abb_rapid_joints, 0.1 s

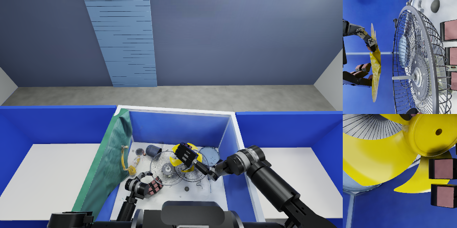R joints -17 112 80 57 -21 -65 -32, 576 -62 190, 8 52 -85, 100 -5 6, 46, tips -35 90 156, -5 161 185, -36 156 138, -34 174 111. L joints 77 116 -76 -81 11 88 -142, 450 192 114, 93 3 -38, 22 76 61, 59, tips -27 -97 157, -16 -163 174, -22 -184 149, -29 -195 116. Camera -48 48 1421, 66 1 -75, 1 -100 -1
T_ROB_R: MoveAbsJ [-16.7,111.9,79.9,57.2,-21.2,-64.9,-31.7], vmax, fine, tool0;
T_ROB_R: g_MoveTo 45.9;
T_ROB_R: Set_thumb [-35.4,90.3,156.2];
T_ROB_R: Set_index [-5.5,160.8,185.3];
T_ROB_R: Set_middle [-36.2,155.7,138.5];
T_ROB_R: Set_ring [-34.0,173.6,111.1];
T_ROB_L: MoveAbsJ [76.6,115.5,-76.3,-80.8,11.1,87.7,-141.9], vmax, fine, tool0;
T_ROB_L: g_MoveTo 58.8;
T_ROB_L: Set_thumb [-26.8,-97.0,157.2];
T_ROB_L: Set_index [-16.2,-162.7,173.7];
T_ROB_L: Set_middle [-21.9,-184.1,148.5];
T_ROB_L: Set_ring [-29.5,-195.1,116.1];

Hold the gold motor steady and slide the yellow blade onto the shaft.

T_ROB_R: MoveAbsJ [-20.1,114.8,74.1,45.8,-33.0,-63.1,-22.1], vmax, fine, tool0;
T_ROB_R: g_MoveTo 44.4;
T_ROB_R: Set_thumb [-34.7,90.6,156.0];
T_ROB_R: Set_index [-4.9,161.5,185.9];
T_ROB_R: Set_middle [-35.8,155.1,137.9];
T_ROB_R: Set_ring [-34.1,173.2,110.8];
T_ROB_L: g_MoveTo 57.8;
T_ROB_L: Set_thumb [-27.6,-96.9,156.9];
T_ROB_L: Set_index [-16.1,-162.4,173.4];
T_ROB_L: Set_middle [-22.2,-184.2,148.7];
T_ROB_L: Set_ring [-29.0,-195.9,116.6];
